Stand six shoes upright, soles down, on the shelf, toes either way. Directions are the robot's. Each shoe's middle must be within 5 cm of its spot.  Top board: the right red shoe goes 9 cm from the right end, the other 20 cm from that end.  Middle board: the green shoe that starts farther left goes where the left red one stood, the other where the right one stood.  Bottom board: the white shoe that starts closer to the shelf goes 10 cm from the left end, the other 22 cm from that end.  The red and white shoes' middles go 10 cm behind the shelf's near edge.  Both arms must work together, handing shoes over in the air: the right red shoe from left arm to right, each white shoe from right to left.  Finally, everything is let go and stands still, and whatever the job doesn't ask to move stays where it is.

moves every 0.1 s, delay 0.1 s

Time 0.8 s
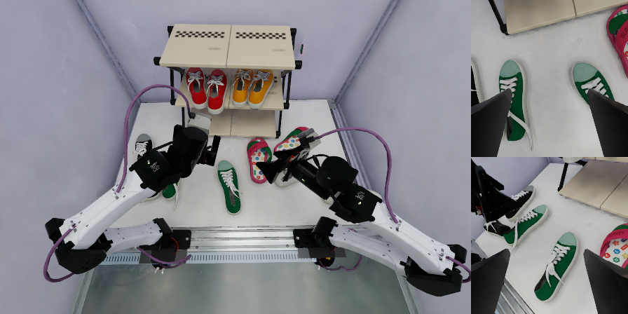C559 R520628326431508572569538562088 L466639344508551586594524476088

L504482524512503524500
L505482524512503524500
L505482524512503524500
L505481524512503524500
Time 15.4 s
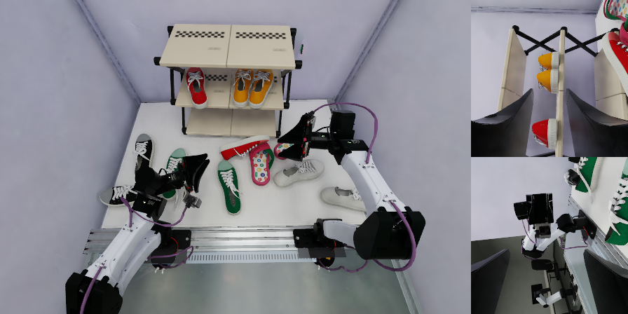C559 R533638341405518524518598499088 L473645332594496535505600499041

L499512522483484505540
L500511524481483505532
L501513524479482505511
L501515525477482505505
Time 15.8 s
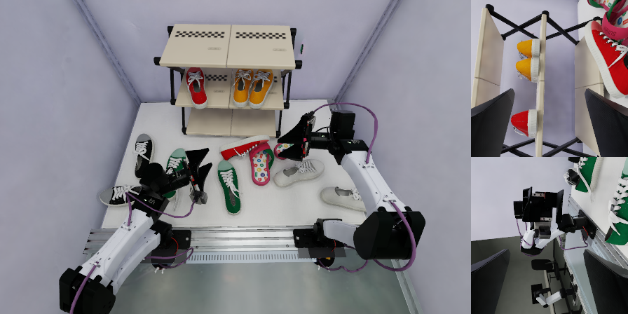C559 R533638341405518524518598499088 L475649337588507546502598483087

L501515523477481505500
L501513523477481505500
L501512521478482505500
L500511521478482504500
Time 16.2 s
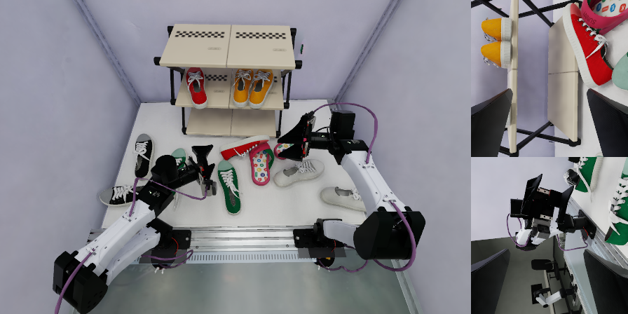C559 R533638341405518524518598499088 L477655342581522554500593463087

L501511519479482504500
L502512518479482504500
L504509516480482504500
L504509517480482504500
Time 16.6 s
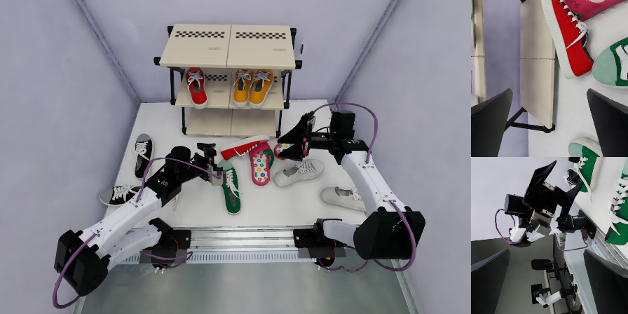C559 R533638341405518524518598499088 L478662347571540558501582443087

L504510517479482504500
L505511516479482504500
L507511516480483504500
L509511516481484503500
